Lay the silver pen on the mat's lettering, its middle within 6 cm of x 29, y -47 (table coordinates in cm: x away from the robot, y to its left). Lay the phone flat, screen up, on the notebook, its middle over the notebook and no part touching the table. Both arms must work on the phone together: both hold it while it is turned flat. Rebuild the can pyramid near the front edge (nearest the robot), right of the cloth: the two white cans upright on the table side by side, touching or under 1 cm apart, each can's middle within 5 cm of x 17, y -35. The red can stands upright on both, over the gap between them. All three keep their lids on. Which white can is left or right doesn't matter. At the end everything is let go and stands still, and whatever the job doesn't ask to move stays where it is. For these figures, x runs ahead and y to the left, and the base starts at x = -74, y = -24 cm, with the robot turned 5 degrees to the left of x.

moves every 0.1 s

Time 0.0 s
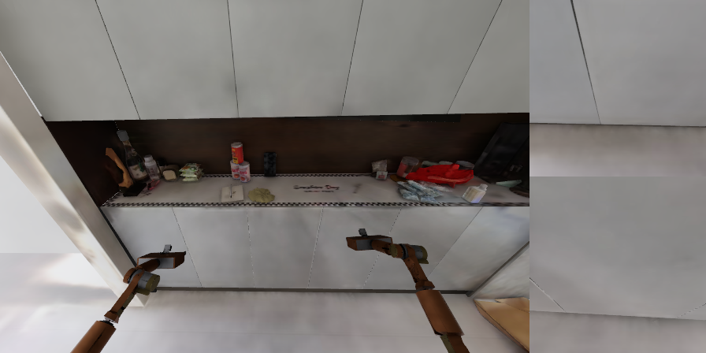C531 R611685405501567574600495502084e617650267 L387692392501565576600499500084e382651252 E500532

R493493497501497501500 L496493497499498500500
R484488492502494502500 L495486495497497499500
R474478489505491503500 L491479492496496499488
R467471486506488504500 L488474489495494499488
R464467484506487504500 L486470487494493498488e488497508
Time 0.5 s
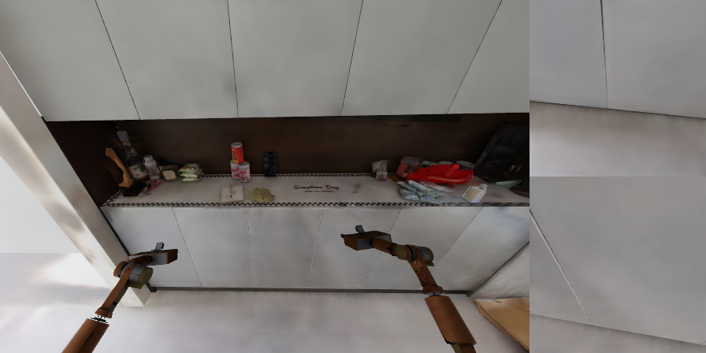C531 R599672401486560579599501517084e621650263 L381682386495571570600497510070e381651253 E500532

R462467483507487504500 L485468487494492498491e486497512
R462466484507487504500 L482467486493492499489
R462465484507486505500 L483465486493492498490
R463466484507486505500 L483465487494492498500
R463466483506487504500 L483465486494492498500
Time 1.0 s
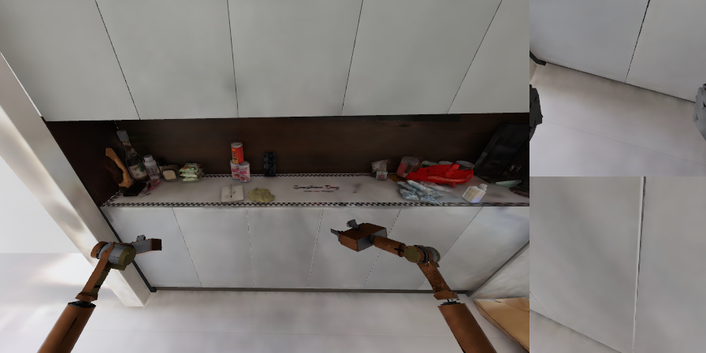C531 R579652393461546580591505542084e628649259 L370664377487580559596496526056e376649262 E500532

R463466484507487504500 L483465486494492498491
R462465484507486504500 L483464487493492499491
R462465484507486504500 L483465487493492499489
R462465484507486505500 L483464487494492498491
R462465484507487505500 L484466487494492498489
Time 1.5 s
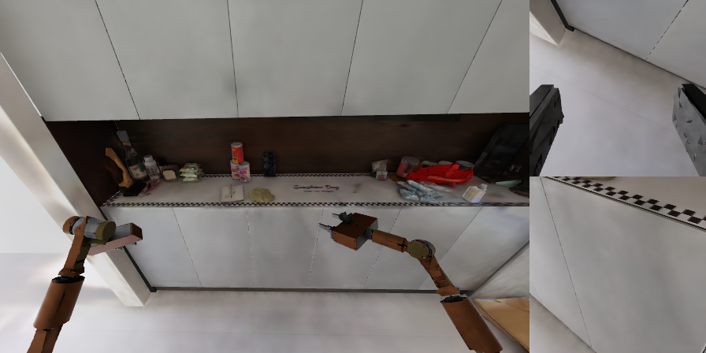C531 R558632385438531572577504564084e633647263 L360646368481588545591498542037e372644278 E500532

R463466484507487504500 L484466488494492498491
R464467485506487504500 L485469488494493498494
R466468486506487504500 L486471490495494499495
R474476489505490503500 L490477493496496499500
R481484492503494502500 L493483495497497499500
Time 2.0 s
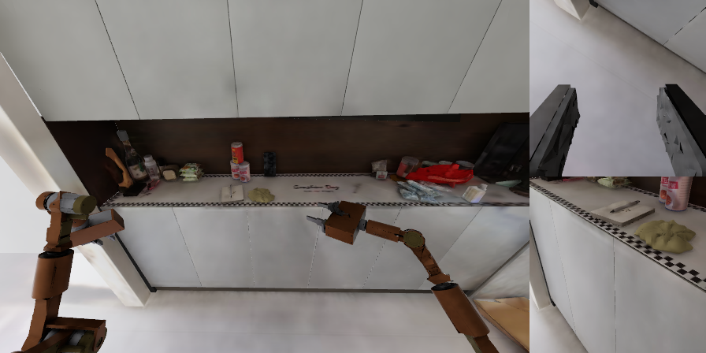C531 R542614379422517561562501579084e633646271 L352632361479592533585500553028e368637293 E500532

R490494495501497501500 L498491499
R497501497 L501497502
R499503498 L501499502
R498503498 L501500502
R498503498 L502500502
R499503499
R499502499
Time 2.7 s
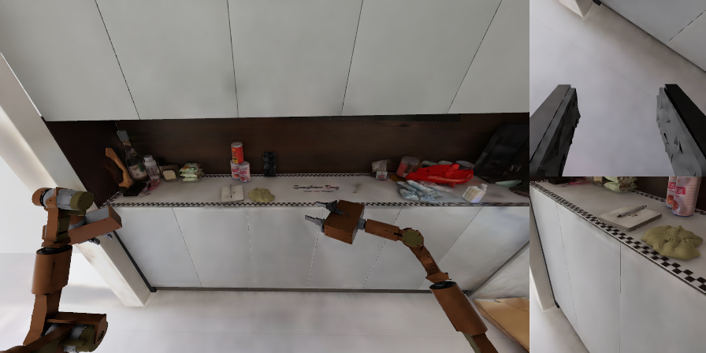C531 R541613378421517559560500580084e632646272 L352630361479592532584501554028e367636295 E500532

hold
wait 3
B505498495
B509496490
B514494486
B517493484
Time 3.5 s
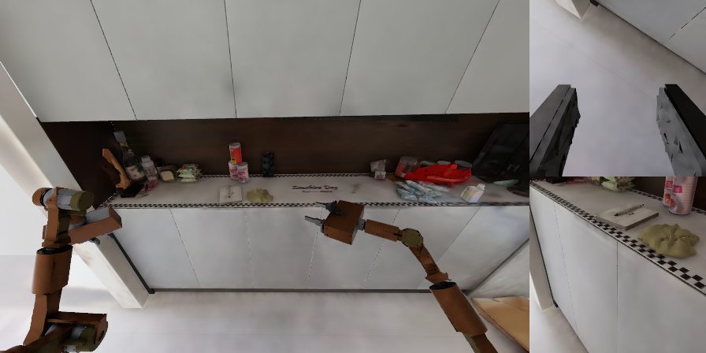C531 R542613378421517559560500580084e634645272 L353630362479592532585500553028e369635296 E500532

B518492482
B518492481
B518492481
B518492481
B518493481
